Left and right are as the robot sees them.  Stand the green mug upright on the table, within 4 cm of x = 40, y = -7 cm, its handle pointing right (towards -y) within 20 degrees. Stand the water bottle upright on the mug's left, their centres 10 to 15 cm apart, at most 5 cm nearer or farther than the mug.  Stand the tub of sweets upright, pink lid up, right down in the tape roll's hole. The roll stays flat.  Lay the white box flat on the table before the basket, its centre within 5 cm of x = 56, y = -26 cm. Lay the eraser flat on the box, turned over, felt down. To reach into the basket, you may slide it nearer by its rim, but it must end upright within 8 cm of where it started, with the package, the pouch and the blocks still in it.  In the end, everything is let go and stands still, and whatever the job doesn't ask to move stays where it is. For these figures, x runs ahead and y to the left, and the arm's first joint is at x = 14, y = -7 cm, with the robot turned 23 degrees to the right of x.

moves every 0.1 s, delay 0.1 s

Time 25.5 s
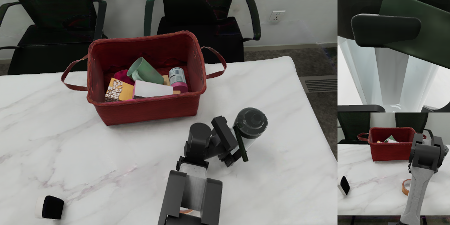C562 R556685319591520537539495408075

R499503498
R500502498
R500502498
R500501498
R500501498
R500501498
R500501498
R500501498
R500501498499501500460
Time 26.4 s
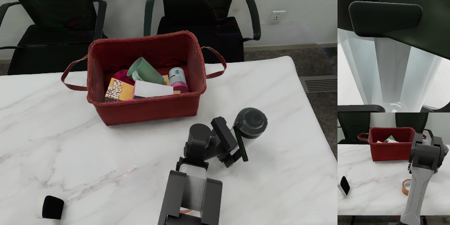C562 R556685319590521538540495408075

R500501499500501500460
R500500499500501500460
R500500498500501500460
R501500498500501500460
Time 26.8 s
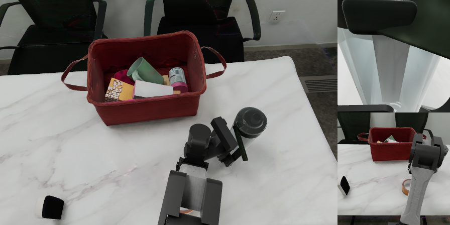C562 R556686319590521538540495409066

hold
R501488500501501499490
R501476502503501499490
R499466502504501499490
R498455502505501499490
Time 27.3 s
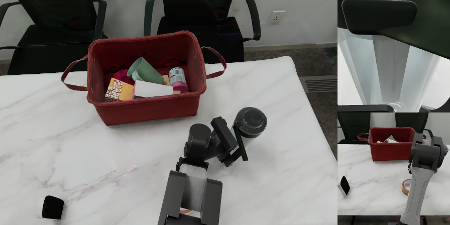C562 R555685318590522538540492409066

R483457499505499499490
R469461496506498499490
R450466493507495499490
R441472490507495499490
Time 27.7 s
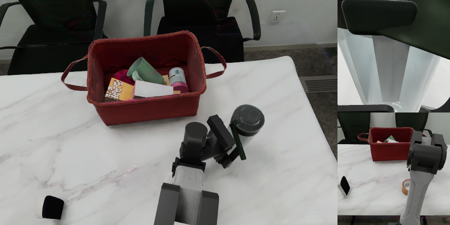C562 R547681316587525542545490411066

R435473485508495499490
R433471481509495499490
R432471478510493499490
R432471477511492500490
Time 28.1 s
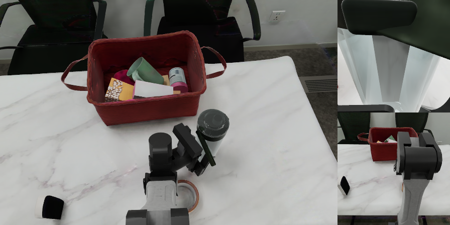C562 R522679310580525554558488419066

R433474476510490500490
R433476476510488501490
R435479472510486502490
R436482469510485503490
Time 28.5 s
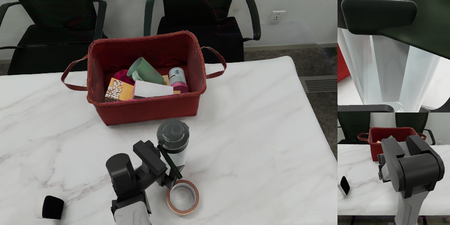C562 R497678301567525570573488433066

R439485463509483503490
R441487460509482504490
R443487458509481504490
R443487459509480505490
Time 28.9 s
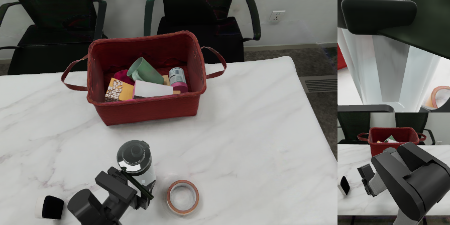C562 R475679287545525586589488456066

R443486460508479506490
R445486461507480506490
R449487464507482507490
R453487467507483507490
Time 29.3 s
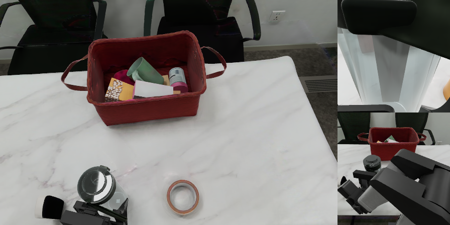C562 R455680272517524595598489485066

R461491470506486506490
R467496472504487503490
R476503479504492503490
R482507485504495504490
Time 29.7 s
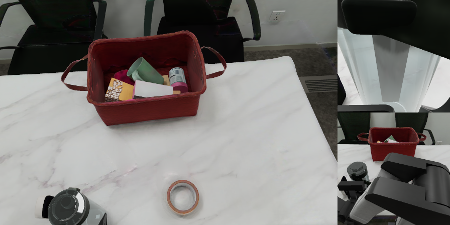C562 R443681262497524597599490505066

R490506493504499505490
R496505498504501504490
R499500501504503504490
R500498500504502502490
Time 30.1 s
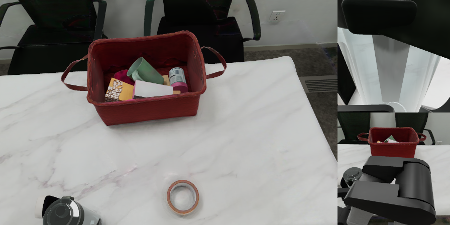C562 R440685260494522597600493507066

R501498500503502501490
R501497500
R500497499
R500497499
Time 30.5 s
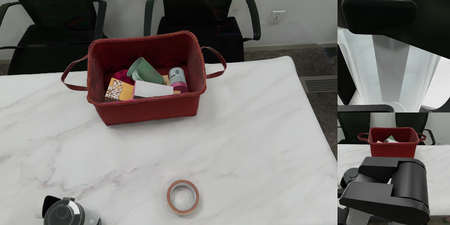C562 R440685260495521598600494506066

R500497499
R500497500
R500497500
R500497500
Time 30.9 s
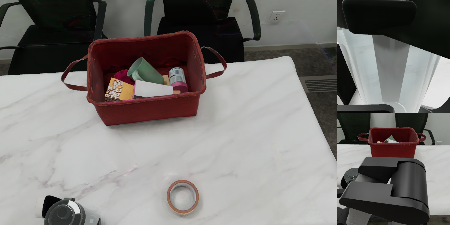C562 R440685260495521598600495506066

R500497500
R500497500
R500497500
R500497500
R500497500
R500497500
R500497500
R500497500
R499497500
R499497500
R499497500
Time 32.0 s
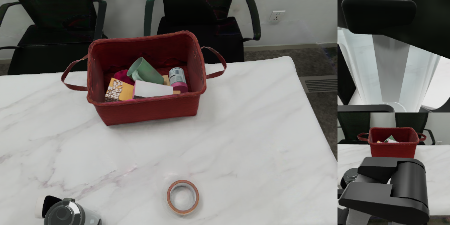C562 R440685260496520598600494506066

R499497501
R499498501
R499498501
R499498501
R499498501
R499498501
R500497500
R501497500
R500497500500500500514
R500497500500500500509
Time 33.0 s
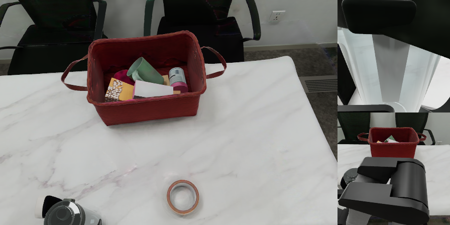C562 R440685260496520598600494506066

R500497500500500501509
R499497500
R499497500
R499497500
